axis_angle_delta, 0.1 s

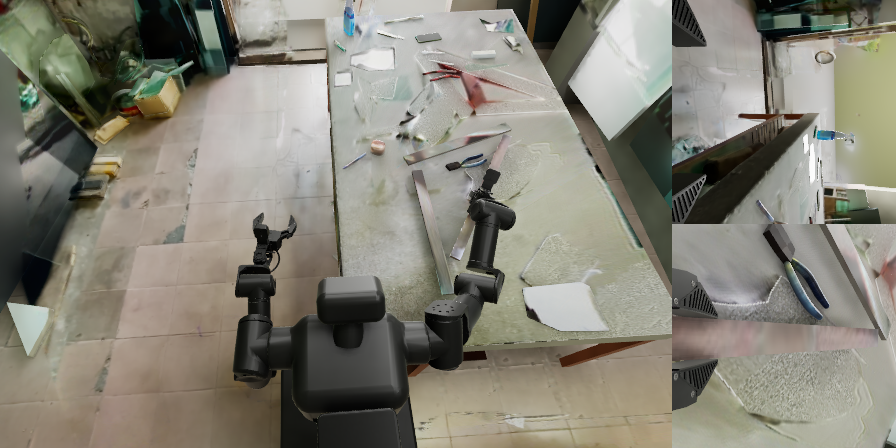R 644 -611 72, 61 -38 -70, -53 -85 0, 40. L 591 234 103, 96 -14 -24, -15 -99 -2, 108. Camera -192 28 1316, 51 -2 -86, -5 -100 -1

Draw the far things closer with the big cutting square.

right position: -0.1 0.0 -0.2; rotation: 0.55 0.46 -0.70 0.1; gripper: 0.0
